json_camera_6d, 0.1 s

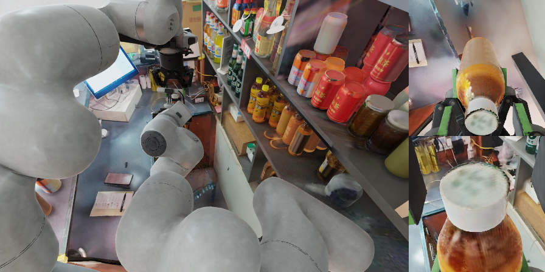R -111 -97 875, 5 -35 94, 100 5 -3, 60. L -106 -157 807, -1 69 73, 100 5 -3, 57. Camera 1144, 0 -67 -74
{"right": {"position": [-0.111, -0.097, 0.875], "rotation": [0.036, -0.936, -0.349, 0.998, 0.051, -0.034], "gripper": 0.060}, "left": {"position": [-0.106, -0.157, 0.807], "rotation": [0.057, -0.724, 0.688, 0.998, 0.047, -0.034], "gripper": 0.057}}

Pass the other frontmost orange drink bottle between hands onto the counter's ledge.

{"right": {"position": [-0.110, -0.097, 0.875], "rotation": [0.037, -0.936, -0.350, 0.998, 0.052, -0.034], "gripper": 0.045}, "left": {"position": [-0.110, -0.153, 0.808], "rotation": [0.056, -0.736, 0.675, 0.998, 0.044, -0.035], "gripper": 0.018}}
